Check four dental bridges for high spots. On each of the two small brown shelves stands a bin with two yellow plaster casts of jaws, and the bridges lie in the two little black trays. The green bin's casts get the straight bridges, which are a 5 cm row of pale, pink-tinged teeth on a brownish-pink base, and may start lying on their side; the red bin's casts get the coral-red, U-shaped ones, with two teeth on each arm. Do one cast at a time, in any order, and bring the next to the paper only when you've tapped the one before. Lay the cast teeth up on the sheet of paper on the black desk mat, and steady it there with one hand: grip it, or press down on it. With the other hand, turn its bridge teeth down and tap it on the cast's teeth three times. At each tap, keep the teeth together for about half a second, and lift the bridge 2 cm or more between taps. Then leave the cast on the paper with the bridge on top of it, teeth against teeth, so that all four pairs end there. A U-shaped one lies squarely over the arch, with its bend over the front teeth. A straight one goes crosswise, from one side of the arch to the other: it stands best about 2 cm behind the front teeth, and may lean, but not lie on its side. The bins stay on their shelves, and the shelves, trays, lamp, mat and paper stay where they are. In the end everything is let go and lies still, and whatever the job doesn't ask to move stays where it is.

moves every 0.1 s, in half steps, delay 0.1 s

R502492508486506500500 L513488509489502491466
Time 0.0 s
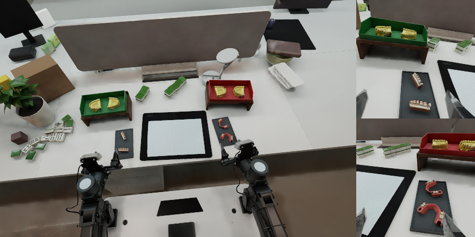C557 R555691341468521593595509530088 L417689329495517598599486508088

R503484514471512498500 L525474516477506480466
R505482525466516497500 L533466523474504474480
R508498531463518498500 L538474526473504471500
R510514533462520500500 L539484528471504472500
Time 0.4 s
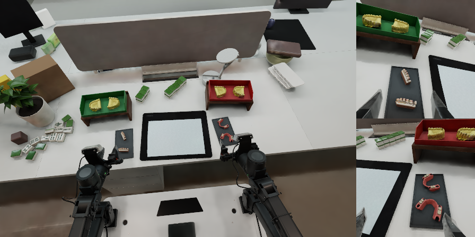C557 R556689345475539589597512522088 L423685333503532595597475506055

R508514531463518498500 L539482528471504472500
R506518528463518498500 L542484527471504472500
R507520526462518500500 L545486526471504472500
R507524523461518499500 L546486525471506472500
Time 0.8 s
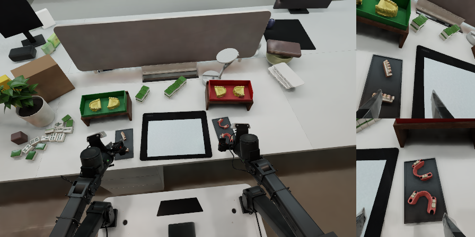C557 R557693351486561578599513508088 L431681338512549586591460510055

R507522523461518499500 L546486525471506472500
R507526519462518497500 L549486524471506472500
R508528517462520497500 L549488524469508471500
R509530515461520499500 L547488523469508471500
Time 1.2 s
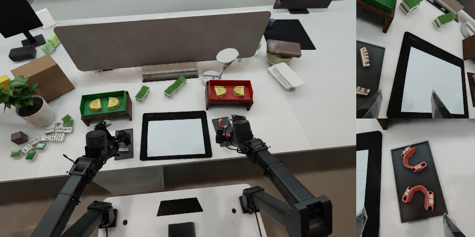C557 R558698356494579560599512494088 L440679344525562574583447516055

R509530513461520499500 L548488521469508471500
R507518504475512498500 L531492510481504481500
R504516500478510498500 L528492508483504482500
R505518503475510498500 L529490511481504481500
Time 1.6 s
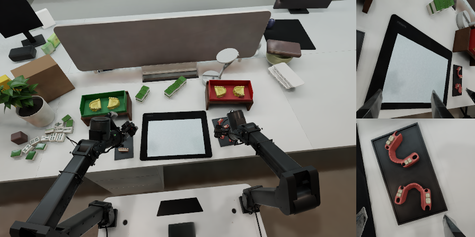C557 R559703359501590543598508482088 L447677348538569562575438523055

R505520503475512498500 L532488513481506481500
R504512498484508499500 L518492505488504490500
R502508497488506500500 L515494502489502491500
R502508497488506500500 L517494504489502491500
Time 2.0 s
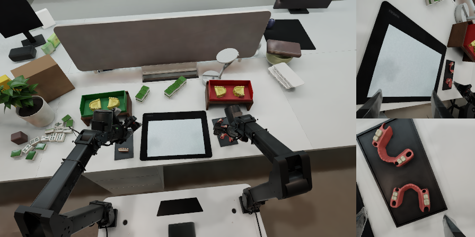C557 R559706360504595532597504476088 L451676351545571554570434527055

R502508497488506500500 L518492505490504489500
R500508496488504500500 L517492504492504490500
R500506496488504500500 L517492504492504490500
R500506496488504500500 L514492504490502489500
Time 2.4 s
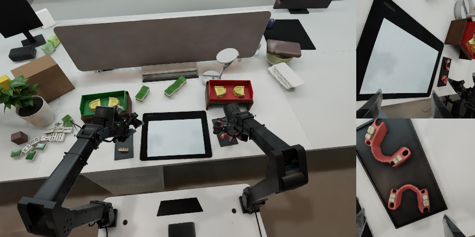C557 R559707361505597526596502474088 L454675353549571550567432530055

R502506497490504501500 L513494501491502492500
R500504496494504501500 L508496498496502495500
R500500496 L504496498
R499500494 L504494498
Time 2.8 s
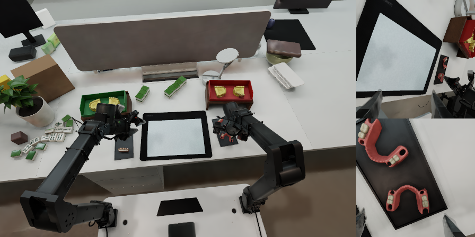C557 R560708361506597522596501472088 L456675354552571547565431533055

R499500494 L504496498
R499500494 L502496497
R499500494 L502496497
R499500494 L502496497
R499500494 L504496498
L504496498
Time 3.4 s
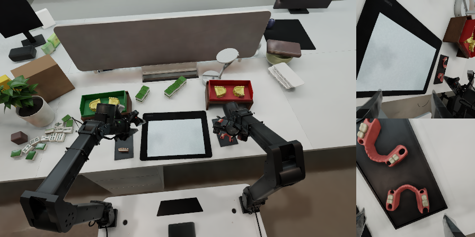C557 R560708361506598521596501471088 L456675354552571547565431533055

L502496497
L502496497
L502496497
L504496498
L504496498
L501496498
L501496498
L502496497
R501514506 L501496498
R502530508 L501496498
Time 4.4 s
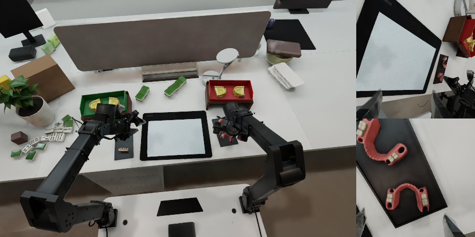C557 R560709360506598521596501471088 L456675354553571546565431533055

R501538513 L502496497
R502538515 L502496497
R503530514 L501496498
R502522511 L501496498
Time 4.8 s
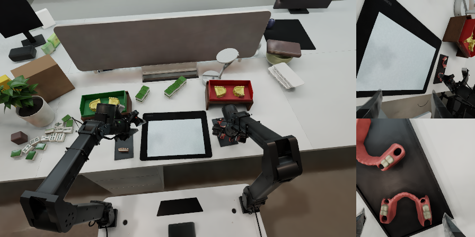C557 R560716362506598520595501470088 L456675354553571546565431533055

R502512508502498501495 L502496497
R501506506502498501495 L501496498
R501502503500498500494 L501496498
R501502503500498500494 L501496498
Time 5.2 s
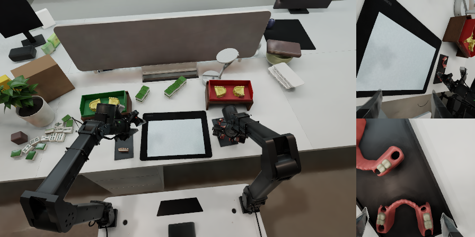C557 R560717362505598521595501470083 L456675354553571546565431533055

R501502503500498500494 L501496498
R501502503500498500494 L502496497
R501502503500498500494
R501502503501498498494
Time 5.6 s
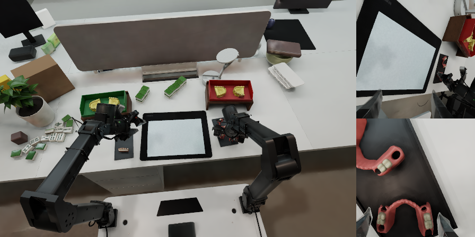C557 R560717362505598521596501471075 L456675353553571546565431533055

R501500503501500498494
R501500503501500498494
R501500503501500498494
R502500504501500498494
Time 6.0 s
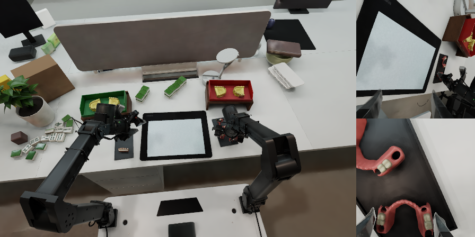C557 R560717362505598521596501471066 L456675353553571546565431532055

R502500504501500498494
R502500504501500498494
R502500504501500498495
R501500503501500498495
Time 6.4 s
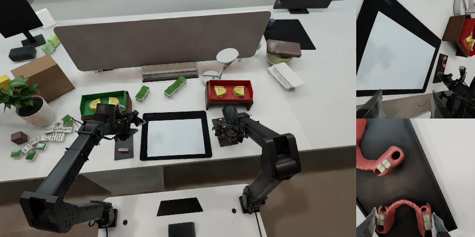C557 R560717362505598521596501471063 L456675353553571546564431532055

R494476498502500501507
R486452496503498502500
R470438495514494511500
R460440496523492520500
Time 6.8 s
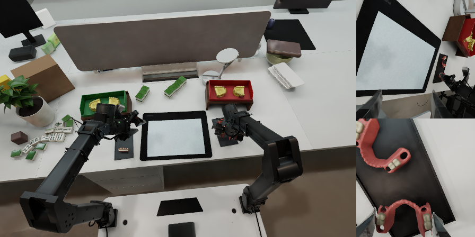C557 R558712363504597524596503473063 L456674353553571546564431532055

R451448499529490525500
R445450505532488528500
R440452509532488528500
R436452511534488529500
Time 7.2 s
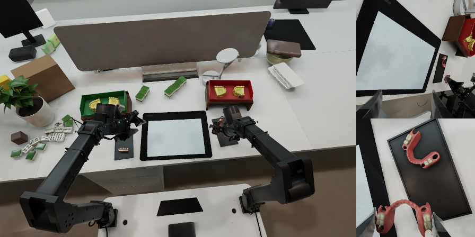C557 R550702362489591541596520481063 L456674353553571546564431532055

R435456513534488529500
R434454515534488529500
R433454516534488529500 L520496513488502490500
R433454516536488530500 L542492524477506480500
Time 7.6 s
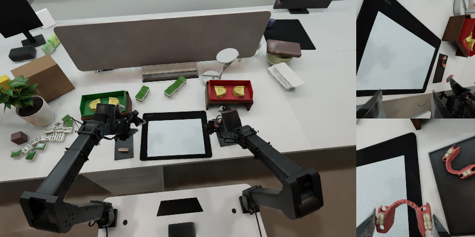C557 R539694363471577557592538495063 L457674354554571546564430533055

R432454518536486530500 L557494527470508473500
R429452519536486530500 L560496524468508472500
R429452519537486531500 L560494524466506471500
R430454517537488531500 L560494524466506471500
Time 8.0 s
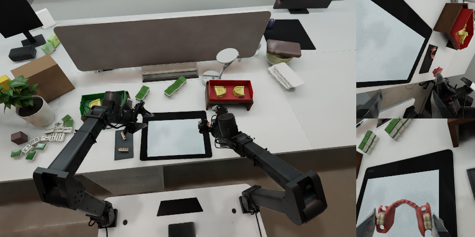C557 R525687366453555569583553514063 L468671361568567529553427544055

R430454520537488531500 L561494523465508473500
R433454519536488530500 L560494522467508474500
R457462515525492521500 L538498510476504482500
R462466511523492517500 L532500506479504484500
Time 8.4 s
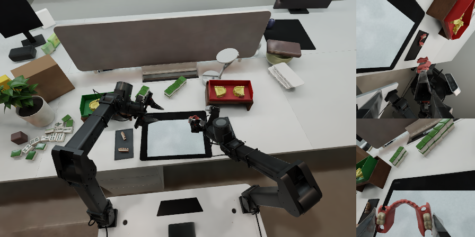C557 R515683369443536574574561528063 L478670365578560515545428554055

R462472511523492517500 L534498510480504483500
R463474510521492518500 L534502510480504483500
R470472509518492516500 L527502506483504486500
R474476507516492512500 L524500503486502489500
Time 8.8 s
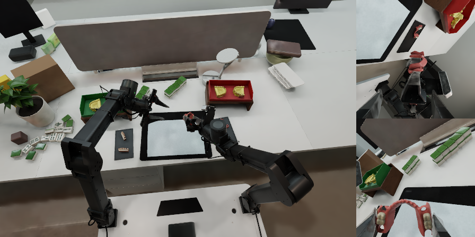C557 R509680371438523575568563537063 L483670368584554507539430560055

R477480507514494511500 L521502501487502491500
R480480506514494511500 L518504502491502492500
R482478505512494510500 L515504502491502492500
R482480505512494510500 L517504504491502492500
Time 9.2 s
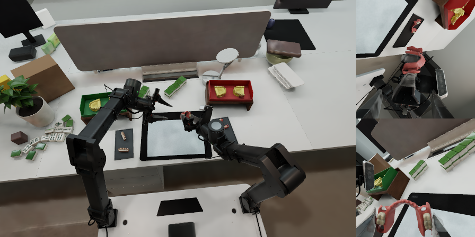C557 R506680373435514574564564544063 L487670369587549503536433565055

R480480506512494510500 L518504502491504492500
R485482502509496508500 L513502501493502493500
R491480499507496507500 L507502500495502497500
R496484500505498503500
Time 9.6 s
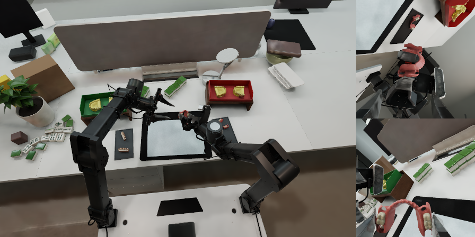C557 R504679373433510574561564547063 L489670369588547501535434566055

R496488500 L502502497
R496488500 L500504496
R496490500 L502504497
R498490499 L501504498
R498490499 L501504498
R498490499 L499504497
R498490499 L499502497
R498490499 L502502497
R498490499 L502502497
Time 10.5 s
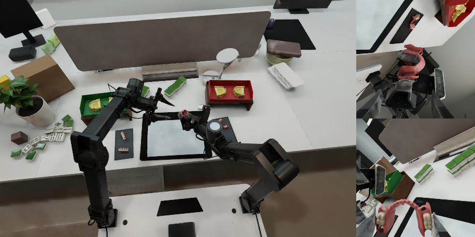C557 R503678373433509574561564547063 L489670369588547500535434567055

R498490499
R497490498
R497492498
R497494501
R499494502
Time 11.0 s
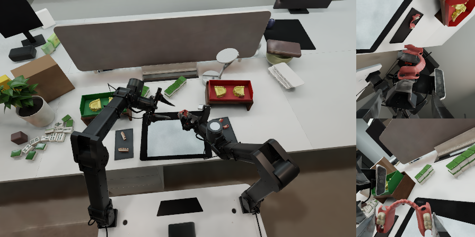C557 R503678373433509574561564547063 L489670369589546500535434567055

R500494500
R498496499
R498496499
R498496499
R498496499
R498496499
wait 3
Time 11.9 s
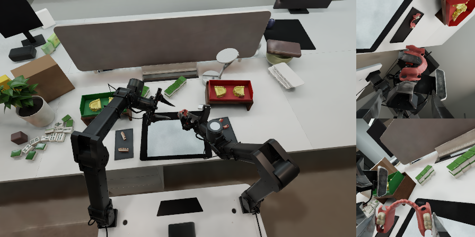C557 R503677373433508574560564548063 L490670369589546500535434567055

hold
L515508502
L526514504501502498500
L523512505
L517508506
L517506506
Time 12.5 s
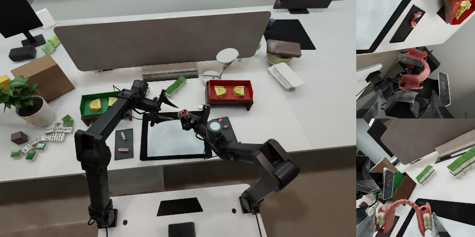C557 R503677373433508574560564548063 L493673369589546498535434566055

L518508505501498498500
L516510505
L512506508
L512504508
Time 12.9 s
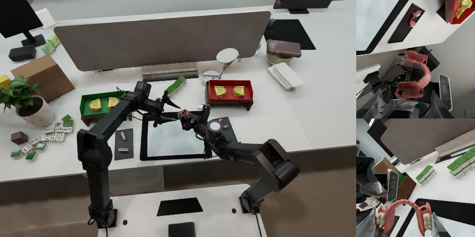C557 R503677373433508574560564548063 L497674369590544498535434566055

L512506508
L510508506
L503506507502498501495
L500504507503498502495
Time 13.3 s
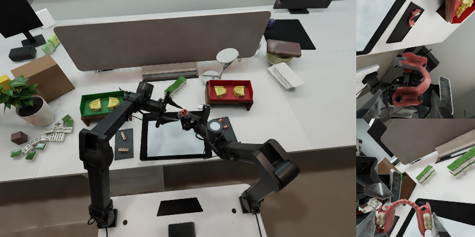C557 R503677373433508574560564548063 L499675369590544497534434566054

L498502506503498502492
L498500506503496502492
L498500506503496502492
L498498506502498501492
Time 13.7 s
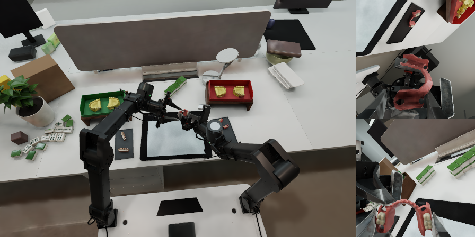C557 R503677373433508574560564548063 L499676369590544497534434566044

L498496506501498503492
L498498503501498503492
L498500503501498503492
L498502503501498503492
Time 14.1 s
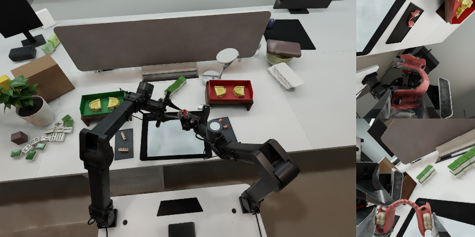C557 R503677373432508573560564548063 L499675369590544498534433566034

L498502503501498503495
L498502503501498503495
L498502503501498503506
L498502503
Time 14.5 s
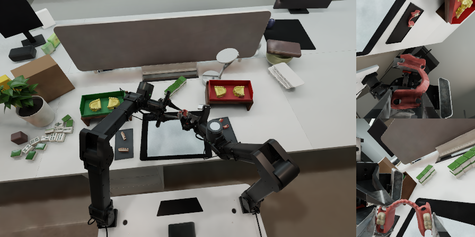C557 R503677373432508573560564548063 L499675369590544498534433566034

L498502503
L498502503
L498502503
L498502503
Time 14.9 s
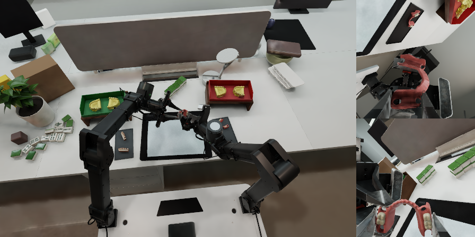C557 R503677373432508573560564548063 L499675369590544498534434566034

hold
hold
hold
R500500500502500501514
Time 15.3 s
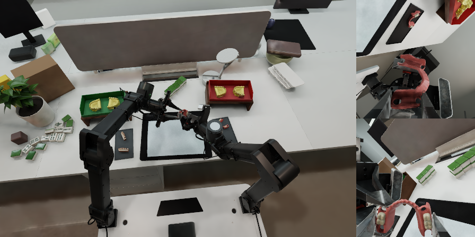C557 R503677373433508573560564548063 L499675370590544498534434566034

R500500500500500500513
R500502500500500500507
R500508500 L502494497
R500508500 L502494497
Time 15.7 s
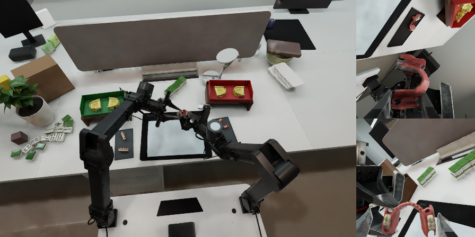C557 R503676373433506574559564549075 L499676370589546499535434567034

R500508500 L502496497
R524506489 L502496497
R547504478
R567498488496502495500 L490496496506504499500
R570500502495504490500 L478494493510506499500
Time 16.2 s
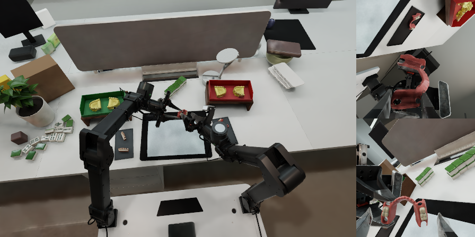C557 R509676371433506574560564548075 L499676370589546499535434566034

R565506506491506487500 L473494490513506499500
R563512512487508482500 L475492487519510500500
R565512520488512478500 L479490484524514499500
R565510525488512478500 L481492485526516500500
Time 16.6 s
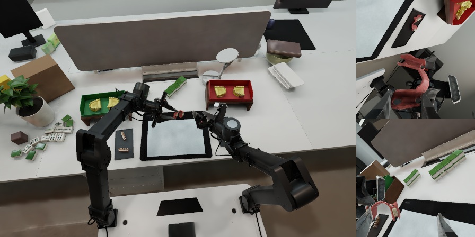C557 R522674374439514578568560542075 L494676369589546499538429560034

R563510528488512478500 L481494485528516501500
R562510533486514477500 L479494484529518499500
R562508533488514478500 L481494485528516501500
R564510534488514478500 L480496487528516501500
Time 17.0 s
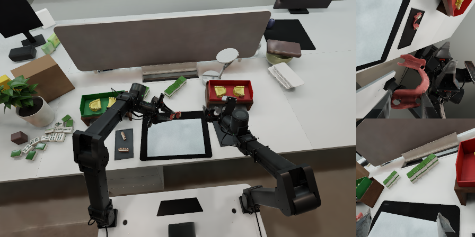C557 R535674381450526583579552532075 L490676367588548498543421544034

R566512538486516477500 L481496485528516501500
R563512538486516477500 L478496486528516501500
R562512540488516478500 L478498486529516502500
R562514540488516478500 L478498486529516502500
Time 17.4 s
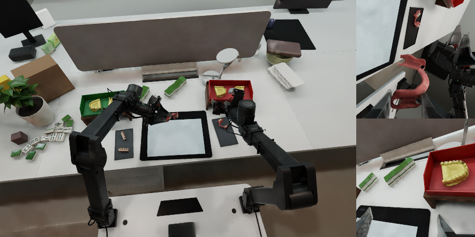C557 R547674389463537585588542520075 L486677365587549498547416527034

R562514540487516480500 L481500485528516501500
R561514541487516480500 L480500487528516504500
R562514544488516478500 L478500486528516504500
R560514540488516478500 L478500486528516504500
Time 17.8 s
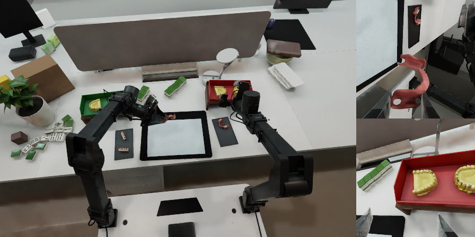C557 R558674398477546586595531509075 L482677363587550497550414509033

R559516542488516478500 L478504486528516504500
R559520545488516478500 L478504486529516502500
R559522542487516480500 L480502487529514502500
R552522538489516481500 L480502487527514503500
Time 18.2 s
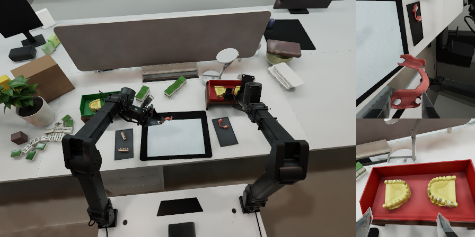C557 R569677407492552585598518498075 L478678361586551498550414490033

R542520531491514485500 L483500489526514504500
R532520525491510487500 L485502490521512504500
R526516519494508491500 L487502491518510502500
R520514513494506494500 L490500494513508501500
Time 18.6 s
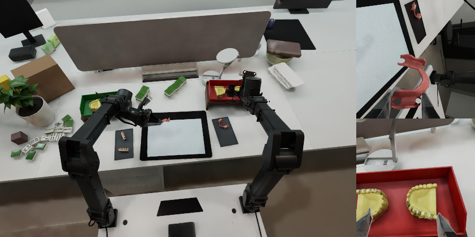C557 R576679414504556583599508490075 L475679359585552498550417475033

R515514510494506494500 L488500492513508501500
R512516508494506494500 L489500491515508502500
R510516506496506495500 L489500491515508502500
R508516505496504495500 L489500491515508502500
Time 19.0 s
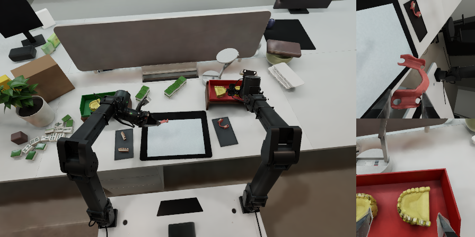C557 R578682416509557581599504487075 L473679358585552499549420467033

R507512507496504495500 L488502492515508502500
R506510509498504496500 L488502492515508502500
R504508505 L494500494511506502500
R502504501 L496498495
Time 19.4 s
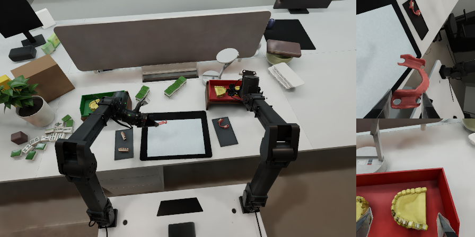C557 R580684418512559580599501485075 L471680357585553499548423458033

L498498496
hold
hold
hold
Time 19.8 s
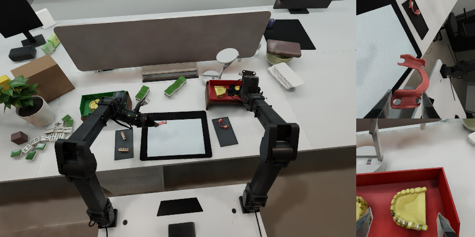C557 R580684418512558580599501485075 L471680357585553499548423457033

hold
hold
hold
hold
hold
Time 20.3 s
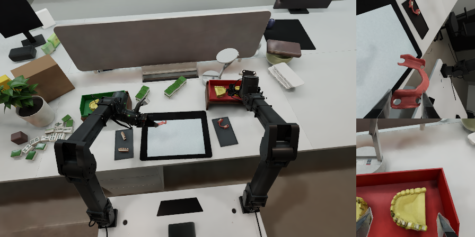C557 R580684418512558580599501484075 L471680357584554499548424456033

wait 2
R504518509
R504536519
R503548525
R503544525500500500500
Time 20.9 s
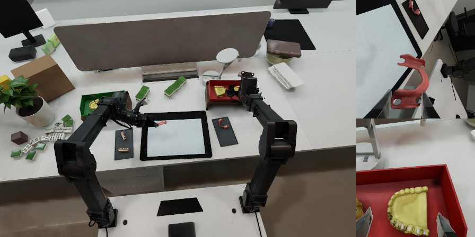C557 R580691420512560579599500484075 L471680357584554499548424456033

R502532523
R504520519
R504506512504500500495
R503498507504500500495
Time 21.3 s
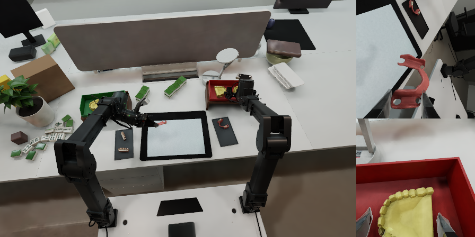C557 R580696423512560579599500484073 L471680357584554499548424456033

R502494504503500499490
R502498501502500501490
R502498501500500500490
R502498501500500500490
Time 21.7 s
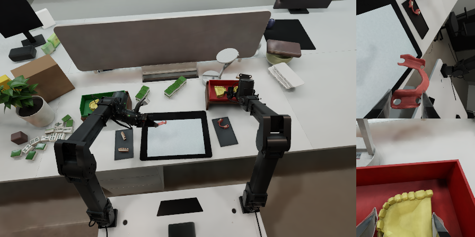C557 R580696424513560579599500484061 L471680357584554499548424456033

R502500501500500500490
R500500500502500501490
R501500498500500500495
R500500500500500500495
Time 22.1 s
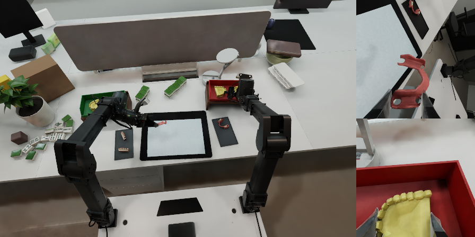C557 R580696424513560579599500484058 L471680357584554499548424456033

R490476489500500500495
R481452478500500500505
R463446465503492499500
R449452461504486500500
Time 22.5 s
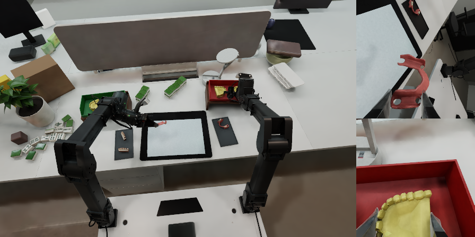C557 R577690420512560579599500485058 L471680357584554499548424456033

R453470463502484501500
R447480461500478500500
R439482459502470501500
R444484462502470501500
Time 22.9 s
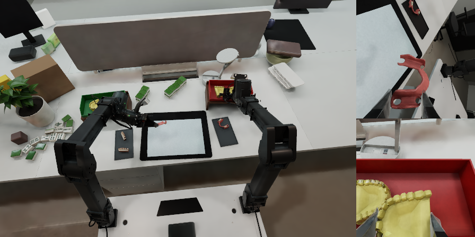C557 R569687413504560580600500495058 L471680357584554499548424456033

R440488464502468501500
R436492459503468499500
R441492462503470499500
R438492463504470500500
